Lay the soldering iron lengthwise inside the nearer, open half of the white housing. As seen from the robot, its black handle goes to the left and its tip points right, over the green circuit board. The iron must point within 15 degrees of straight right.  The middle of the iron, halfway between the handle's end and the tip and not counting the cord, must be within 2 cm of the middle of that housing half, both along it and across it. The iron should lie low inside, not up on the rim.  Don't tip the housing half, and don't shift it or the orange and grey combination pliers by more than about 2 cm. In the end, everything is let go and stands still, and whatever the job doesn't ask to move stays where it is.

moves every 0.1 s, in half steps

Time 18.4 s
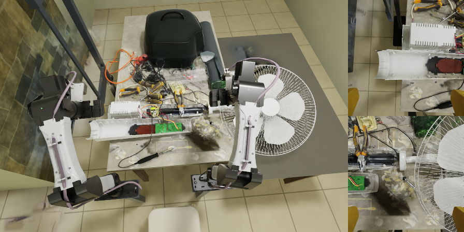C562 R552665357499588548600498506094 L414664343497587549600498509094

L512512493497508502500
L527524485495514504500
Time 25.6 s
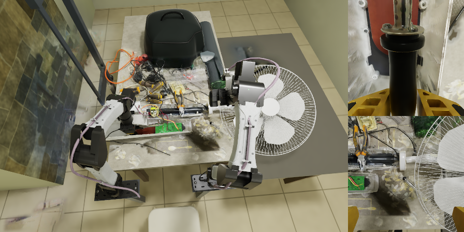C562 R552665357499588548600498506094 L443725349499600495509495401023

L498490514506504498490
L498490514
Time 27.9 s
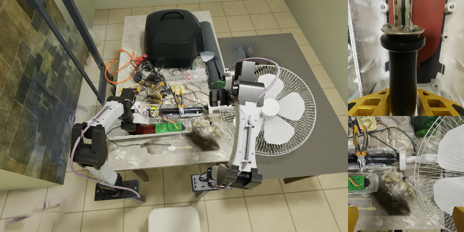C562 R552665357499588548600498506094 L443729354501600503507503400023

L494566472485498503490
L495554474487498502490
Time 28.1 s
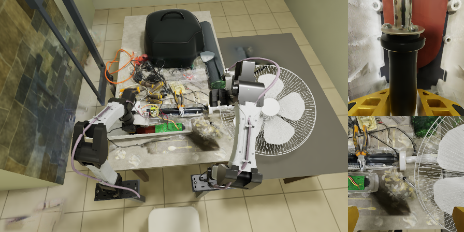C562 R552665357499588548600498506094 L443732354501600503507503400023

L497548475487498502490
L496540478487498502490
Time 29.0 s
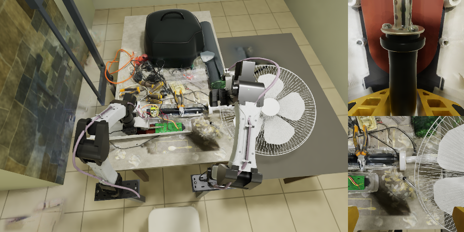C562 R552665357499588548600498506094 L442737352500600498507498400023

L500506493
L499504496
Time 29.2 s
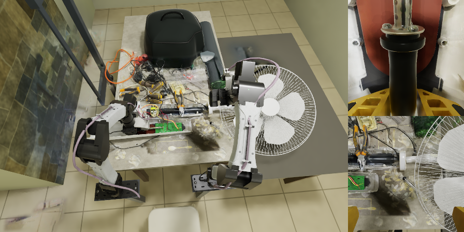C562 R552665357499588548600498506094 L442737352500600498507498400023

L499502496
hold
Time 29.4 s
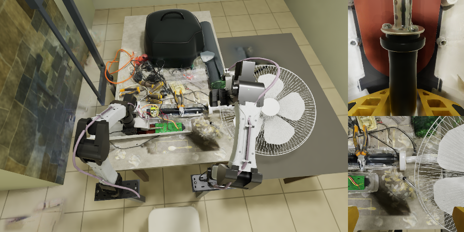C562 R552665357499588548600498506094 L442737351500600497507497400023

hold
hold
L497500500500500500514
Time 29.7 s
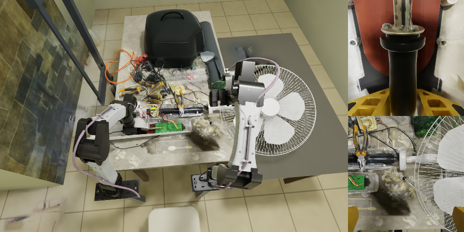C562 R552665357499588548600498506094 L442737351500600497507497400023

L499500498500500500506
hold
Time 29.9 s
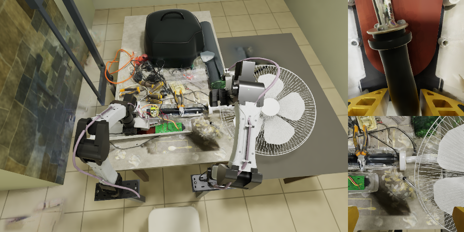C562 R552665357499588548600498506094 L442737351500600497507497400030

hold
hold
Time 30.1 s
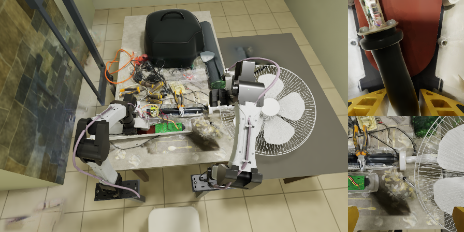C562 R552665357499588548600498506094 L442737351500600497507497400029

hold
hold
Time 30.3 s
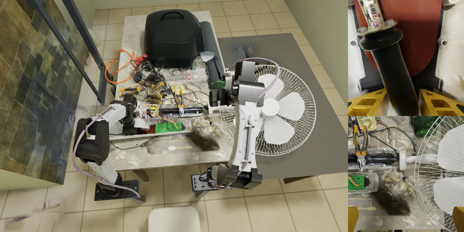C562 R552665357499588548600498506094 L442737351500600497507497400029

hold
hold
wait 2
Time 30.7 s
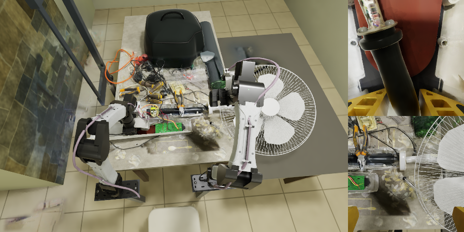C562 R552665357499588548600498506094 L442737351500600497507497400029

L500500500500506500471
L500500500500512500471
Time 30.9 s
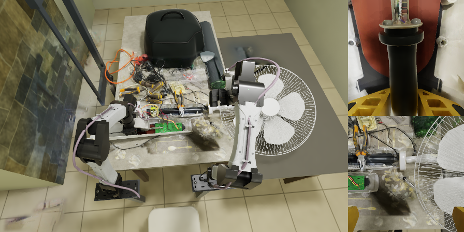C562 R552665357499588548600498506094 L442737351500600497507497400023

L500498503500510500477
L500498503500510500478
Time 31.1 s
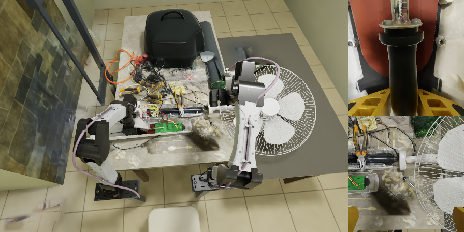C562 R552665357499588548600498506094 L442737351500600497505497400023

L500498503500508500506
L501498504502506499506
